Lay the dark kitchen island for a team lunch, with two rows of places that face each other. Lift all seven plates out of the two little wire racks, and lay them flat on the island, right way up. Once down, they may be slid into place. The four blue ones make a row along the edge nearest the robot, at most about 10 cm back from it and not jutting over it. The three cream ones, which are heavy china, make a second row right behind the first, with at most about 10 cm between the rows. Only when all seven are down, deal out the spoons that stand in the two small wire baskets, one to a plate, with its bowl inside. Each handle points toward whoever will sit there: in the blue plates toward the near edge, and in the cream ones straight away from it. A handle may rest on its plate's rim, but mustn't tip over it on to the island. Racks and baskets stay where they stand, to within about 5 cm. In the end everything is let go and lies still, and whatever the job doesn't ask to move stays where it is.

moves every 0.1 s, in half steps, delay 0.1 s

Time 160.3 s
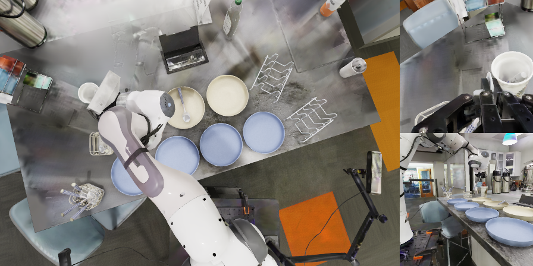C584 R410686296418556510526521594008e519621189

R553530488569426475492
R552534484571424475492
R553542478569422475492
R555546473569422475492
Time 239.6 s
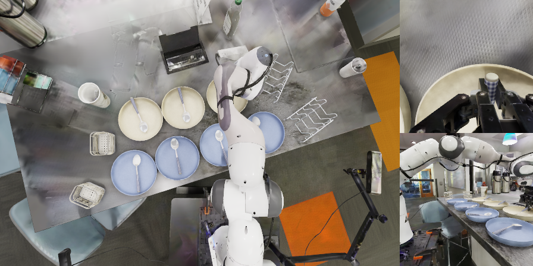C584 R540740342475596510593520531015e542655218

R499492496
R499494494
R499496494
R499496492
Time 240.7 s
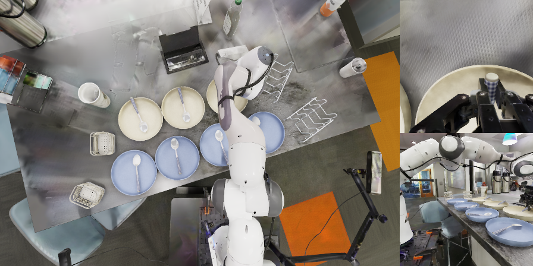C584 R540740342475596510592521532015e543655218

R502496498
hold
hold
hold
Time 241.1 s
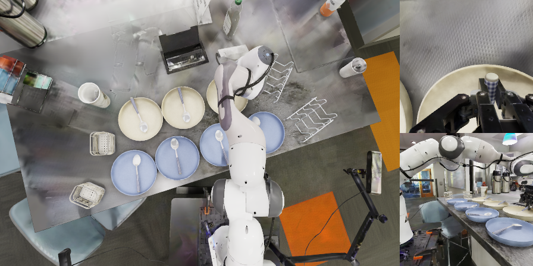C584 R540739342475596510592521532015e543655218

hold
hold
R502502498500500498516
R502500498500500498516
R504494497500500498516
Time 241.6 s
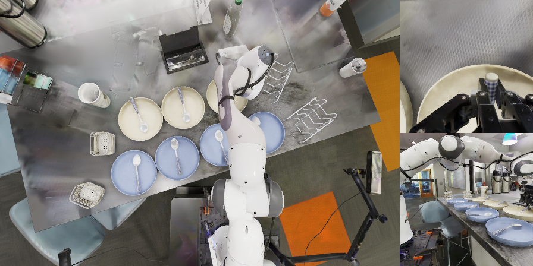C584 R540739342475596510592521532019e543655218

R505486495500500498508
R507460491
R510438486
R511406476
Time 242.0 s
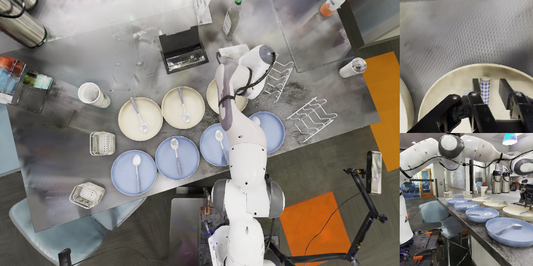C584 R541736342475596510592521532031e543653217

R511382466
R509382456500500498540
R504390449497500496540
R502422449497500496540
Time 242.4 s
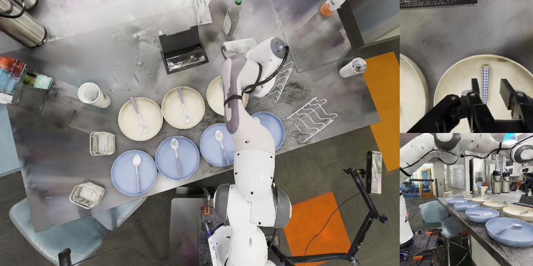C584 R542719339473596511592522532038e543645214

R499450456497500494536
R501482467497500494526
R503502477497500494517
R504510485497500492508
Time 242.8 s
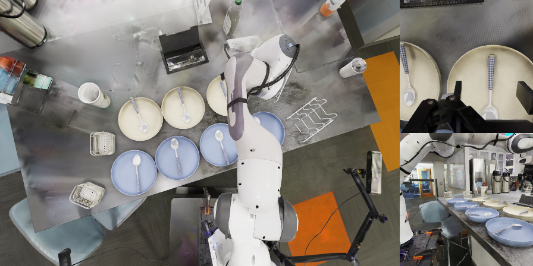C584 R542709335472595511592523532076e543637209

R507512491499498492500
R505508495499498492500
R506506497501498492500
R504502497
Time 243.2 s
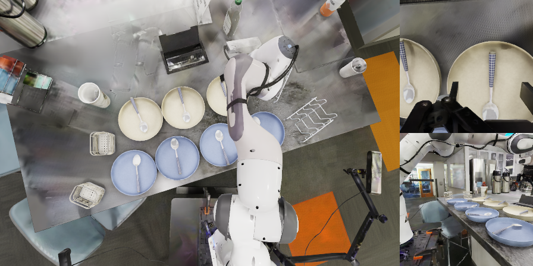C584 R542710333473596509592523532080e542636209

hold
hold
R503500506
R503502506
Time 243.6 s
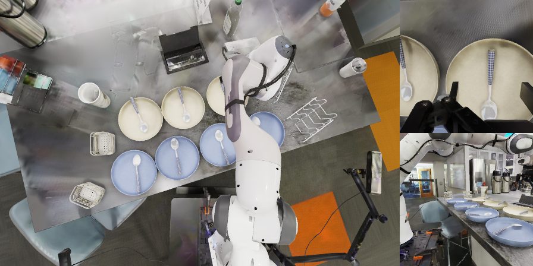C584 R542710332475597509592521532080e541635208

R501502506
R501502504
hold
hold
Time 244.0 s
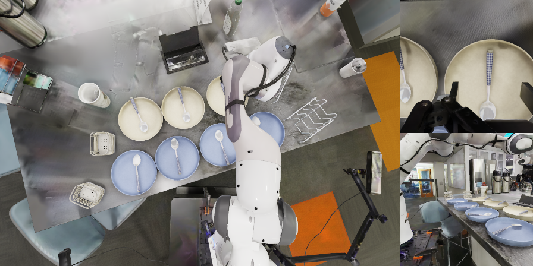C584 R543710333476597510593520532080e541635208

hold
hold
hold
hold
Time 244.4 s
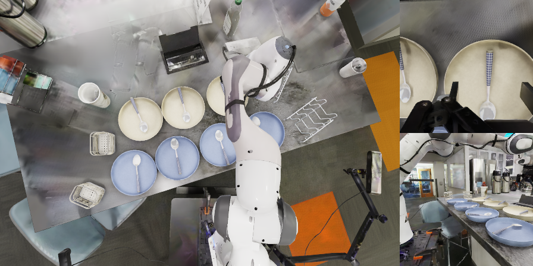C584 R543710333476597510593520532080e541635208

hold
hold
hold
hold
